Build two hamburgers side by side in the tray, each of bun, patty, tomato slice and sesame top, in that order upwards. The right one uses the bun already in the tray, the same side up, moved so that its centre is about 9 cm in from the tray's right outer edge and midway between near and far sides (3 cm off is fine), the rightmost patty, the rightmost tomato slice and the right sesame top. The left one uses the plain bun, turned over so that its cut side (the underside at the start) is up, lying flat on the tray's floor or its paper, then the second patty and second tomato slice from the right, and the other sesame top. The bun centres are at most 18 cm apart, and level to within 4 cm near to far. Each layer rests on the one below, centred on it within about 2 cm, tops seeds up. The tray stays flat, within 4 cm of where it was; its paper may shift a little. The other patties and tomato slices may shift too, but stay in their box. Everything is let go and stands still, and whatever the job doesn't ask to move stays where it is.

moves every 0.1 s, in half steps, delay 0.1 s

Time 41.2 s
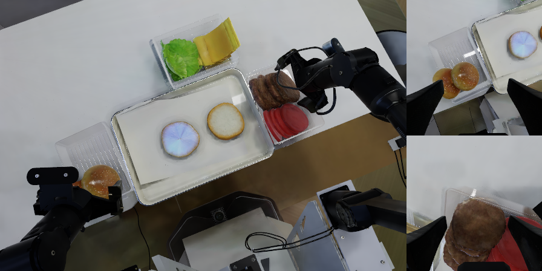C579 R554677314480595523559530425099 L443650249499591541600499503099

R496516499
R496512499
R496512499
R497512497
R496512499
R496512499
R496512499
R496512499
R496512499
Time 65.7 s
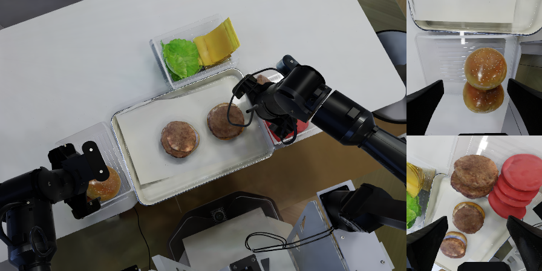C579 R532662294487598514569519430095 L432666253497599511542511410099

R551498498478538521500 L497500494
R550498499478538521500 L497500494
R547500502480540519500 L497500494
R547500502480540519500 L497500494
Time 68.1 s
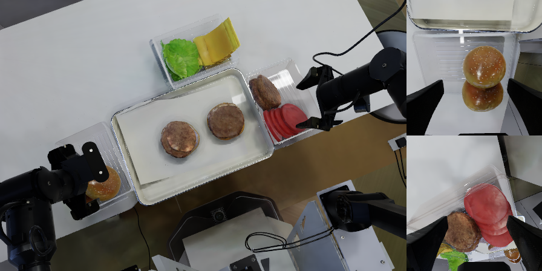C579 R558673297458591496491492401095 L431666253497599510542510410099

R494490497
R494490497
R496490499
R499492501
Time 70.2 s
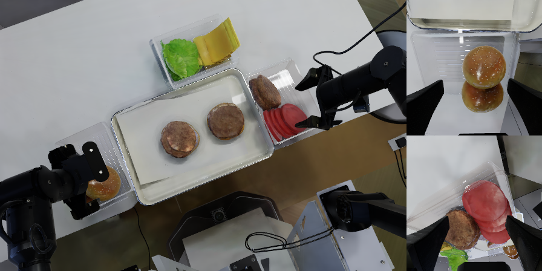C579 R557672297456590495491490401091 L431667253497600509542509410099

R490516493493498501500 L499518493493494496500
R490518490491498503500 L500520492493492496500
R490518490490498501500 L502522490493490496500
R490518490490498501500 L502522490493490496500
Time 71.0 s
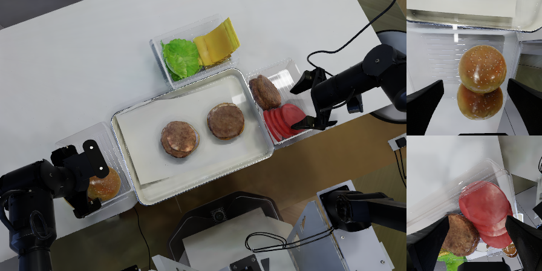C579 R555676296454588488492483402091 L431671252499600502547502412099

R490518487489494503500 L504524487492490494500
R490516487490494501500 L504524487492492494500
R490516487490494501500 L504522487489492494500
R489516488491494503500 L506524486489494494500
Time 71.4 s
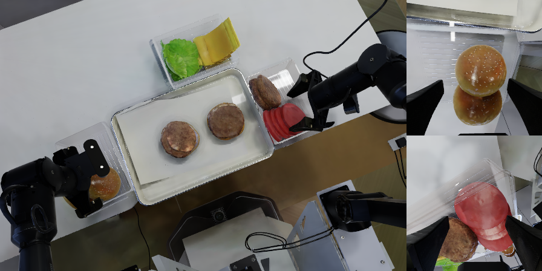C579 R554678295454587483494478403091 L431673251501600499549498413099

R490514490491494503500 L506522486489494494500
R489514491491494503500 L507520487489496494500
R490516493490496501500 L509522486487496493500
R492512494493496501500 L507516487490496493500
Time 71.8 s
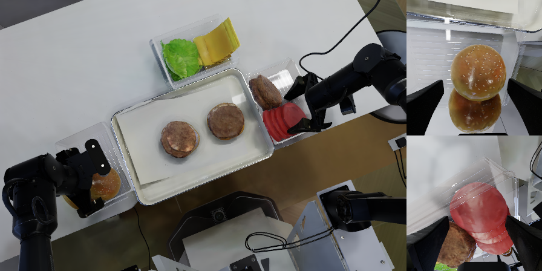C579 R552680294453585478498474403091 L431676250503600493550493414099

R496510493494498500500 L506510492493498496500
R499508493 L506510492496498496500
R499508493 L504508493496498496500
R499508493 L504508493496498496500
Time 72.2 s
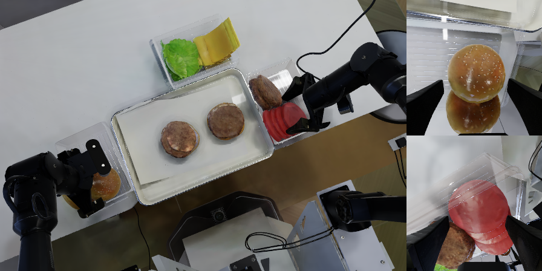C579 R552680294452585477499474404091 L431676249504600492550491414099

R499508493 L504508493496496496500
R500508494 L504508493496496496500
R501506496 L504508493
R501506496 L504508493
R501506496 L504508493
R501506496 L504508493
R501506496 L506508494
R501506496 L506508494
R500500500500500500500 L500500500500500500500
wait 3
R500504497
R501506496496500499500
R503506494
R501506496
R501506496
R501506496
R501506496
R503506497
R503506497
R503506497
R503504497499500499479 L499500504500500500494
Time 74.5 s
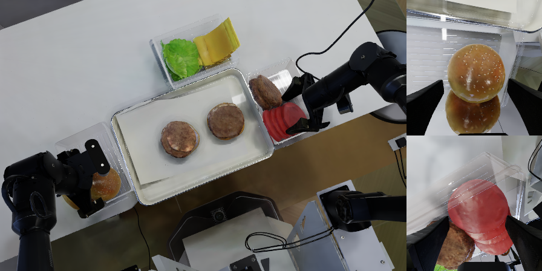C579 R551680294452585477500473404090 L431677249505600492551490414099

R501504499499500499479 L497500508500500500494
R501502499499500499486 L496504510
R501502499500500500486 L496506513
R501502499500500500486 L496508513
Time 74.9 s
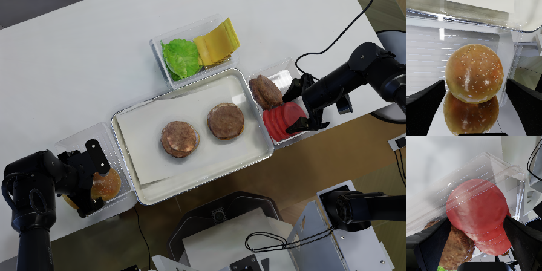C579 R551680293452585476500473404084 L432677249506599489551488415094

L496512513
L496514513
L496514513
L496514513
L496514513
L496514513
L496514513
L496514513
L496514513
L496514513
L496514513
R501498499503504497490 L496514513504500501477
R501496499507504496490 L496514513504500501477
R501480501514508497490 L494514514506500503488
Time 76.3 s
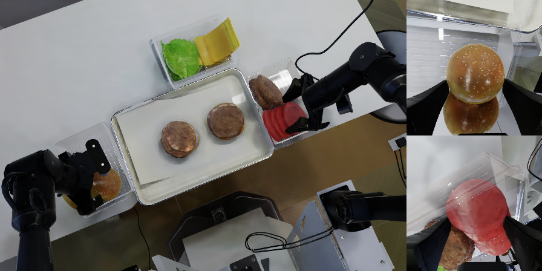C579 R551680293452585477499473404084 L432678249506599489551487415080

R501464504520510498490 L494508511506500503492
R501440507527512496490 L496508510506500503492
R500418511533514496490 L497508511506500503492
R488408511535508496490 L497506511
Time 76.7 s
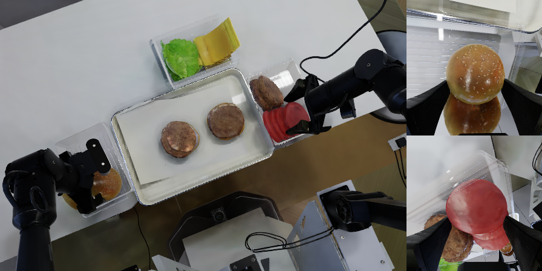C579 R552675293453587488492482402084 L432678249506599489551487415080

R479406510535502494490 L496506510
R457422508533486491490 L496506510
R442438506528474489490 L496506510
R431454503523466489490 L497506511
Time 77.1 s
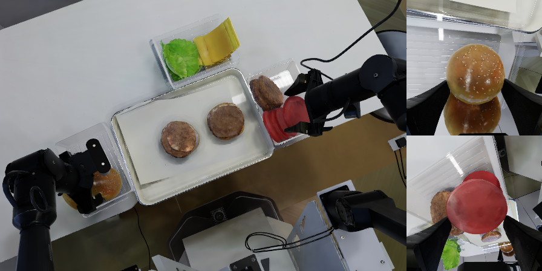C579 R546665292458591497498496400084 L432678249506599489551487415080

R425462503521462488490 L497506511
R421472504520462486490 L496506510
R416480503519462485490 L496506510
R415488501519464485490 L496506510
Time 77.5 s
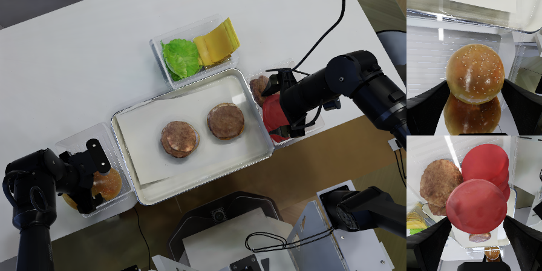C579 R533663290467594495522503402084 L432678249506599489551487415079

R414492500517466486490 L497506511
R433492503514476492490 L497506511
R433496503514478492490 L496506510
R426500504516478490490 L496506510
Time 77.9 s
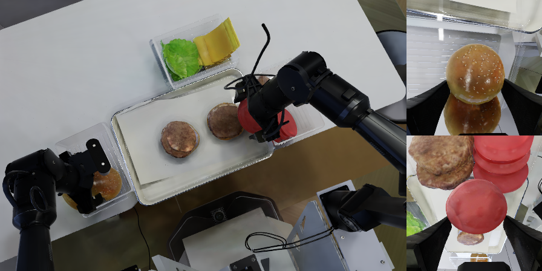C579 R522666288476597495539504408084 L432678249506599489551487415079

R429500504516478490490 L496506510
R441510505513482490490 L496506510
R455514505510488493490 L497506511
R464514509507492493490 L496506510
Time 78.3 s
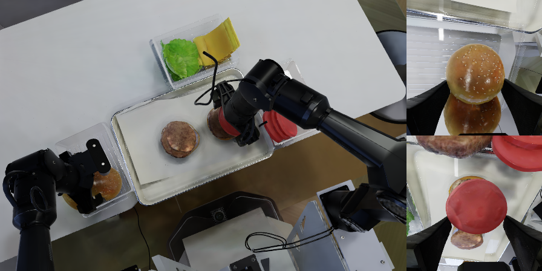C579 R512671287485599496551504414084 L432678249506599489551487415079

R469508511507494496490 L496506510
R477502511504496499490 L496506510
R483500511 L496506510
R486498511504498501490 L496506510
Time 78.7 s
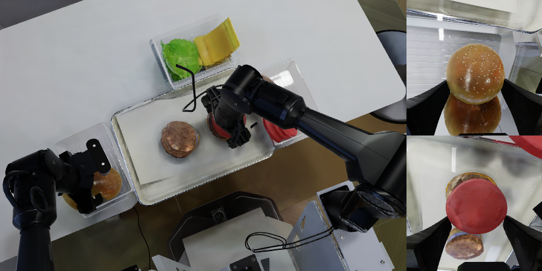C579 R510676287490599495553501415084 L432678249506599489550487415079

R486496511504498501490 L496506510
R487496510504498501490 L496506510
R487494512504500501490 L496506510
R487492512 L496506510
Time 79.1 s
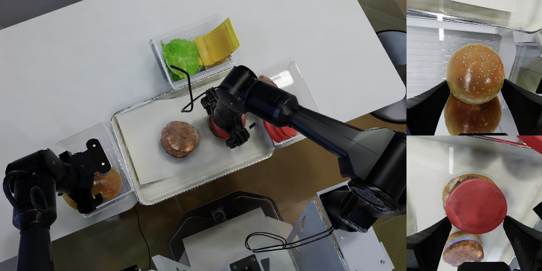C579 R510679287493600493553498415084 L432678249506599489550487415079

R487490510 L496506510
R487486510504500504490 L497506508
R487486510504500504490 L497504508
R487486510504498504490 L496504510
R489486508504500504490 L496504510
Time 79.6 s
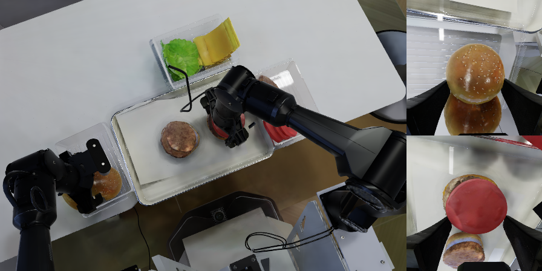C579 R510679287493600494553498415084 L432678249506599489550487415079

R489486508504500504490 L497504508
R489486508504500504490 L497504508
R489486508504500504490 L497504508
R489486508504500504490 L497506508
R489484508504500504490 L497504508
R489484508504500504490 L497504508
R489486508504500504490 L496504510
R489486508504498504490 L496504510
R489484508504498504490 L497504508
R489484508504500504490 L497504508
R489484508504500504490 L497504508
R489486508504500504490 L497504508
R489486508504498504490 L496504510
R489486508504498504490 L494504508
R489486508504500504490 L496504507
R489484508504500504490 L497504508
R489486508504500504490 L497504508
R489486508504500504490 L497504508
R489484508504500504490 L497504508
R489484508504498504490 L497504508
R489486508504498504517 L496488507510500504490
R490486507504500504517 L494474508515498507490
R491462508507500510512 L496448510525500512490
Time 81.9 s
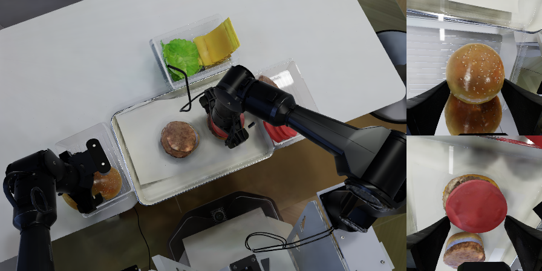C579 R510679287494600493553498415099 L432678250505600492551490414079

R491438508512502516500 L497424508531500515490
R514412512512508524500 L510414510535502513490
R535394513509516530500 L521414513535504511490
R553410518504522530500 L545436521531508503490
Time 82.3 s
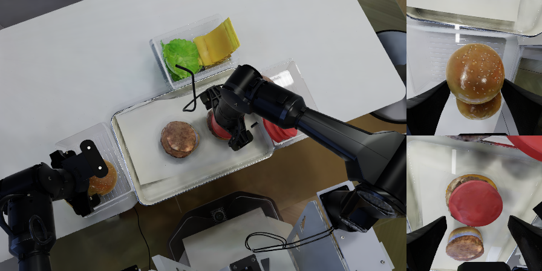C579 R512672287487599497550504413099 L432667252498600509551509414079

R562430518501524527500 L567456529527510493490
R561450514497522523500 L574470534523512489490
R556458515498522521500 L579480535517512486490
R553462515498524521500 L583486537516512485490
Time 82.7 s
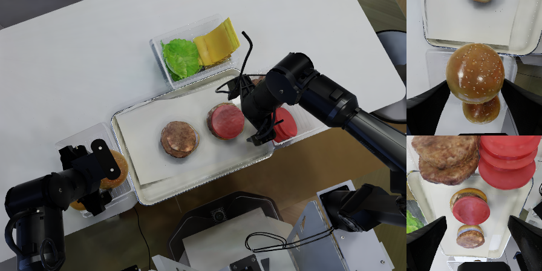C579 R524665289476597495536504407099 L442663257503598520546517413079

R552464516498524521500 L584488538514510483490
R551470515498524518500 L584490541512510483490
R548474515498524518500 L584492541509508480490
R546478514498526518500 L584490544509508480490
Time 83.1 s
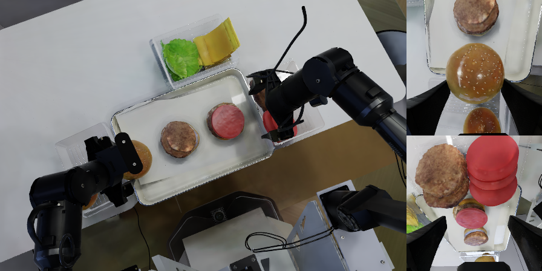C579 R533664291469595495522502402099 L456665263514596524542516411079

R545484512497526517500 L584486547512508480490
R544488514498526516500 L585484548512508480490
R541490513498524516500 L584484547510506482490
R539492515500526514500 L584482547509504480490
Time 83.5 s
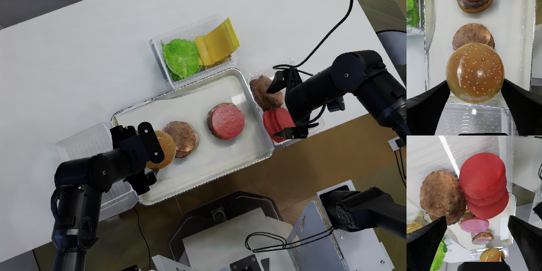C579 R542666291462592494506496400099 L469666269525594525539514409079

R538492516500526514500 L587482547509504480490
R536492518498526513500 L587482547509504480490
R536492518500526514500 L587482547507502479490
R535492519501526513500 L587480547507500479490
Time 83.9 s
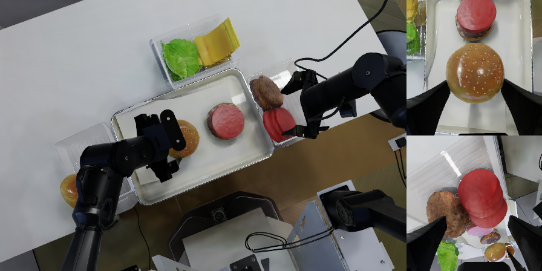C579 R549668292456590495491490401099 L482667276534590526539512409079

R535492516501526513500 L585480545507500479490
R521496513500518511500 L587480544507500479490
R507502510497510511500 L588480545507500479490
R497506508496506510500 L584478544507498479490
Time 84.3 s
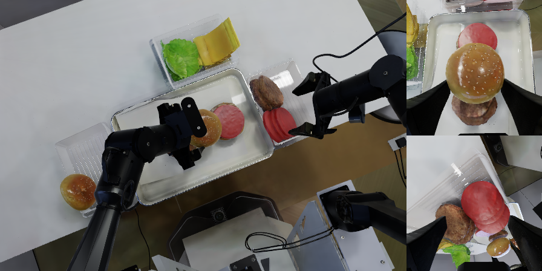C579 R553670293451587496481485403099 L496668282543586526540508409079

R496504507496504507500 L562476532507498485490
R497496508 L548486526507498487490
R497490511 L542496523506500489490
R500488511506500503500 L541502522506500489490
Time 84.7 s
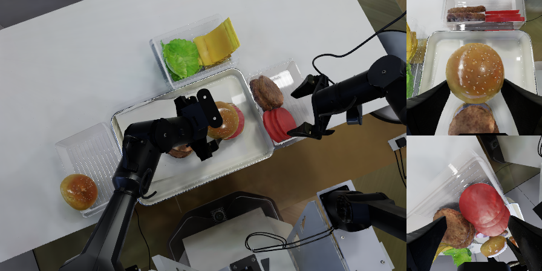C579 R553672292450586493480480404099 L504671286548583527542505410079

R500486511506500503500 L536498520507502490490
R500486511506500503500 L527496516507502493490
R498486510 L517494512509502494490
R498486510 L513494507507502496490
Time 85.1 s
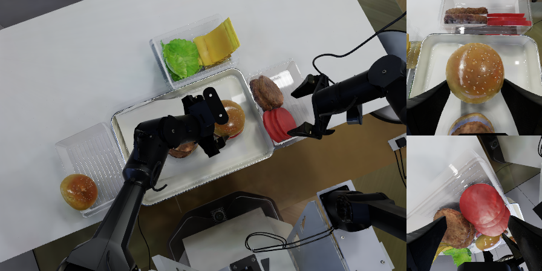C579 R553672292449586493480481404099 L507674288550582528543504410079

R498486510 L510496504506502497490
R498486510 L508500503
R498486510 L507502502
R498488510 L506502500
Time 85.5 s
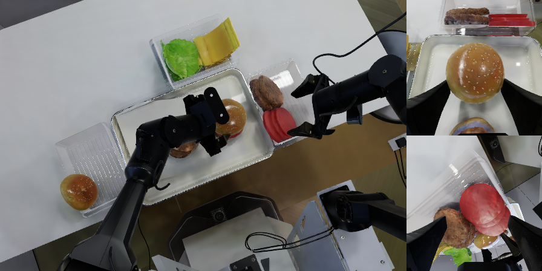C579 R553672293449586493480481404099 L508676289551581529543505410079

R497490508 L506498500
R499492504 L506496500
R500492503 L504496499
R500494503 L504496499
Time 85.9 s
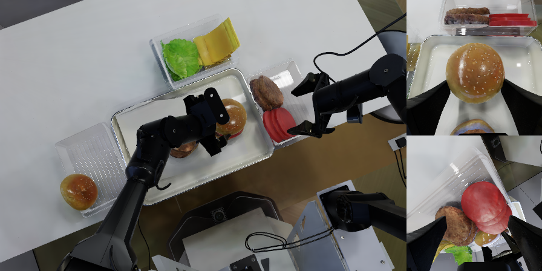C579 R553672293449586494480481404099 L508676289551581530543505410079

R499494501 L504496499
R499494501 L504496499
R499494501 L504496499
R499494501 L504496499
R499494501 L501496499
R499494501 L501496499
R499494501 L501496499
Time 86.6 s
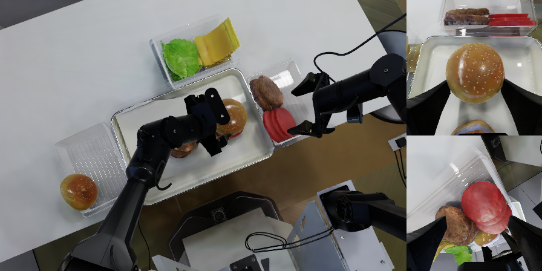C579 R553672293449586494480481404099 L508676289551581530543506410079

R499496501 L501496499
hold
L501496499
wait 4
R500502500497502497489 L501498499501500499522
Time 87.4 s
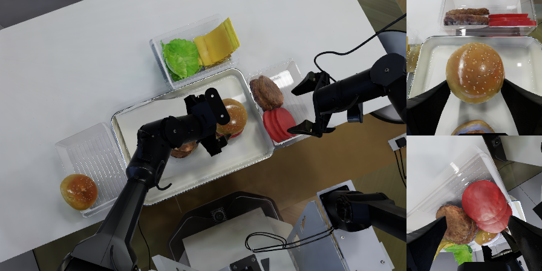C579 R553671294448585495480482404099 L508676289551581530543506410079

R500506497494502494489 L501498499501500499522
R503514494488502487495 L500474500500500500514
R506524492482502481500 L499446501
R506528492481502483500 L478432491503500506500
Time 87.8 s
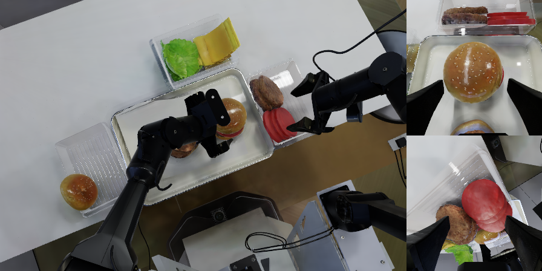C579 R552671294452587493478480404089 L508675289551581529542506410099

R504528490482502487500 L454426481503500511500
R503524492485500490500 L447438479503500514500
R502522493486498494500 L433458476503498517500
R502522493489498497500 L421474473502498520500
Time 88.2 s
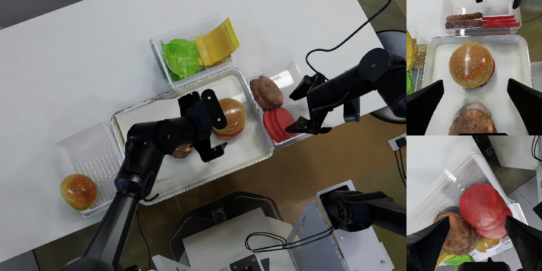C579 R552674293456589487477474406089 L502666284546584528539509408099

R500522492490498498500 L413486467501498524500
R502518493492498497500 L434494475500498517500
R500518492492498497500 L434496472498498518500
R497520491490498498500 L428494469500496520500
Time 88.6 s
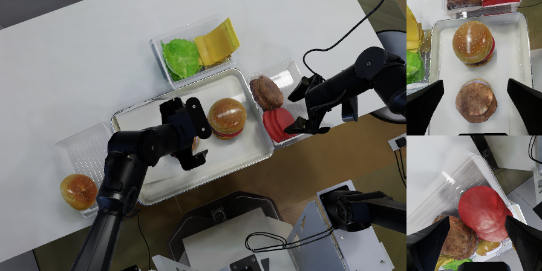C579 R552675292456588484478472407089 L492665280537588529537514408099

R497520491490496498500 L414494463501496524500
R499518493492496500500 L435494473500496517500
R499516493492498500500 L433494473498496518500
R499514493493498498500 L427494470498496521500
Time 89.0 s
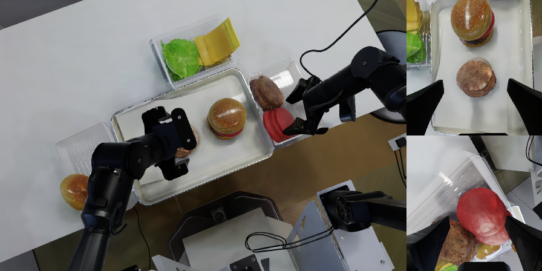C579 R551677292457588481478469407089 L481664275527592529536518408099

R499514493492498500500 L413494462498494524500
R499512493494498500500 L435494471498496518500
R497514494494498500500 L434494472497494520500
R497514494494498500500 L427494468497494523500
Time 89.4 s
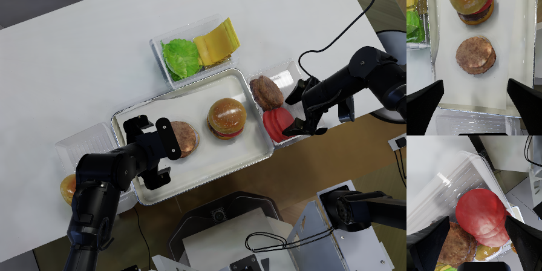C579 R551677291456588480479468408089 L471663270517595528535521409099

R497516494492498500500 L413494462497492525500
R497514494494498500500 L434496469498494518500
R499514493494498500500 L434496469495492518500
R497514494494498500500 L428494466495492521500
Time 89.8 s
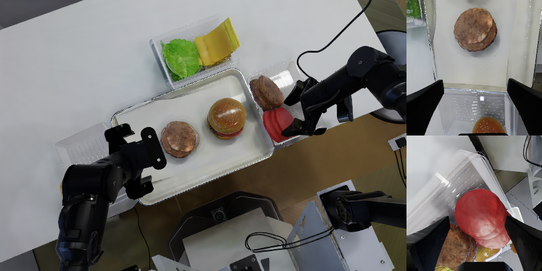C579 R550678291456587478480467408089 L460663265506596527535523409099

R499516493492498500500 L414494460494490525500
R499516493492498500500 L434494469494492520500
R499514493494498500500 L433494468494492520500
R499512493494498500500 L426494463491490522500
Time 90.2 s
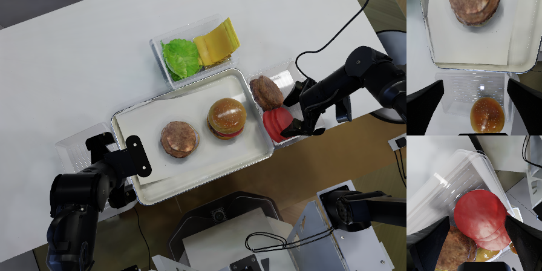C579 R550679291456587477480465408089 L450662260494597524535524410099

R499514493494498500500 L414494457491488525500
R499514493494498500500 L433494468491490520500
R500512494 L436494468490490518500
R500510494 L437494466490490518500
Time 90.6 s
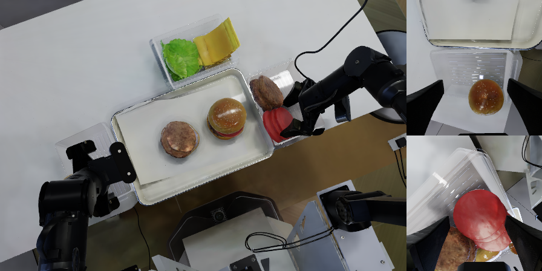C579 R550679291456587476481465408089 L439662255483597519537524410099

R500510494 L434494466490488518500
R500510494 L441494468490490518500
R500510494 L452494474491492514500
R500510494 L462500478491492511500
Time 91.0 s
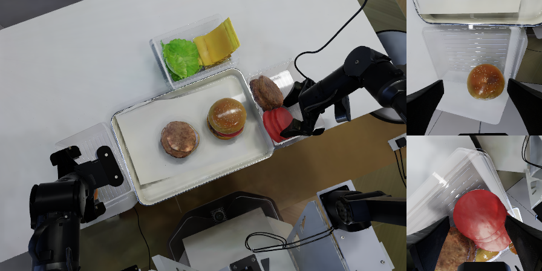C579 R550680291456586476481465408089 L431661251474596513538523411099

R500510494 L468506481491492508500
R501508496 L472508483491492506500
R500506497 L476512484490494504500
R500506497 L478512485490494504500
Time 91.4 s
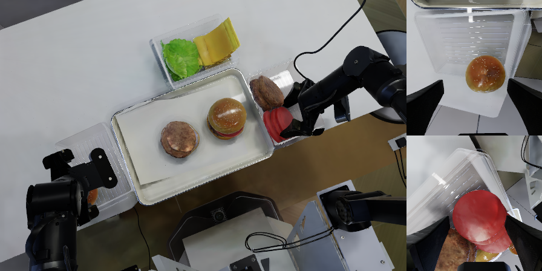C579 R550680290456586475481464409089 L427662250471595510540521411099

R500506497 L478512485487494504500
R500506497 L476512484489492505500
R500506497 L482508487491494503500
R500506497 L486504491494496503500
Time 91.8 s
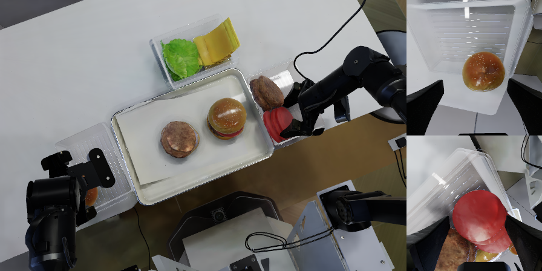C579 R550680290456586475482464408089 L425664248469595505541518410099

R501506496 L489502491
R500506497 L492502491
R500506497 L490500493
R501506496 L490500493
R501506496 L490500493
R500506497 L490500493
R500506497 L490500493
R501506496 L493500496
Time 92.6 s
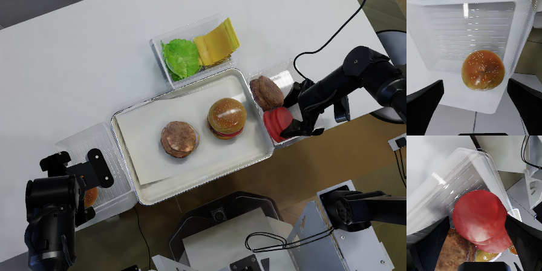C579 R550680290456586475482464408089 L425664248469595504541517411099

R501506496 L497500497
R501506496
R500506497
R500506497
R501502499497502500500 L497506497499498499500
R503500500496504501500 L496512496496498499500
R501502499494504503500 L494518494493498498500
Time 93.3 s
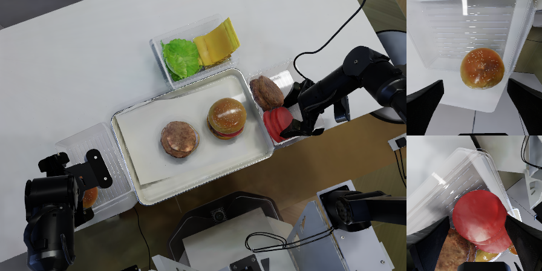C579 R550680290456586475482464408089 L424664247469595502542516411099

R501502496493506504500 L494522494492500497500
R501504496491506506500 L494522494490500496500
R500506497491506506500 L494522494490500496500
R500506497494504503500 L496522496490500496500
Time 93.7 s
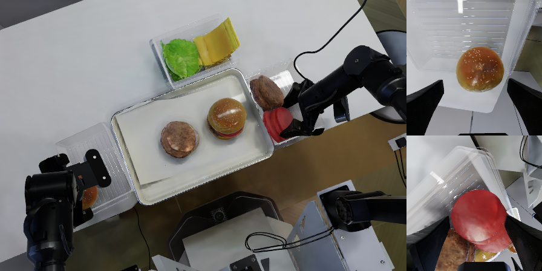C579 R549680290453584473483462409089 L423668246470595496543510410099

R503506497494504500500 L499522496492498497500
R503508497494506500500 L497522494490498496500
R501508496494506500500 L497522494490498496500
R501508496494506500500 L497516494492498497500
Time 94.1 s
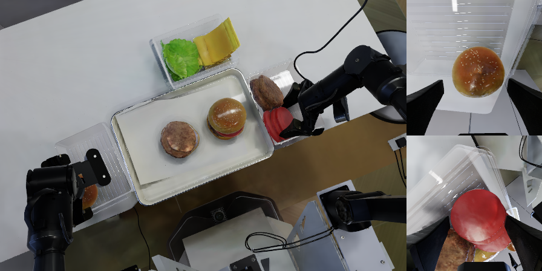C579 R549680290453584473484462409089 L422671245471595491544505410099

R503508497496506499500 L500514494493498498500
R503508497496506499500 L499514496492498497500
R503508497496506499500 L499514496492498497500
R503508497496506499500 L497514497492498497500
